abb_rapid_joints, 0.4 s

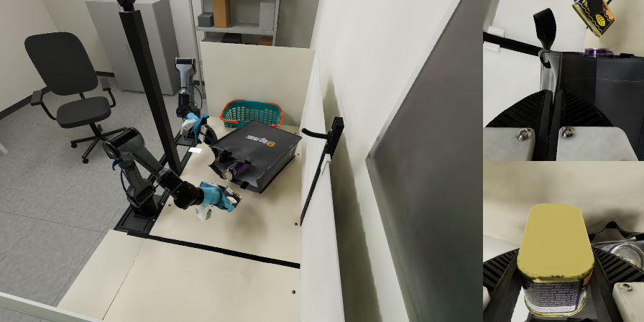R joints -20 90 -53 58 58 71, 350 -223 119, 41 61 -68, -83 56 1, 53. L joints -80 72 -21 -60 -50 112, 221 7 194, 79 -58 -17, -30 -14 -94, 1. Camera 500 -743 839, -14 70 -70, 98 20 0
T_ROB_R: MoveAbsJ [-19.9,90.3,-53.0,57.8,58.4,71.4], vmax, fine, tool0;
T_ROB_R: g_MoveTo 52.8;
T_ROB_L: MoveAbsJ [-80.4,72.1,-21.3,-60.3,-50.5,112.1], vmax, fine, tool0;
T_ROB_L: g_MoveTo 1.0;

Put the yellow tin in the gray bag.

T_ROB_R: MoveAbsJ [-23.6,85.8,-47.6,71.8,62.5,55.8], vmax, fine, tool0;
T_ROB_R: g_MoveTo 11.3;
T_ROB_L: g_MoveTo 0.0;
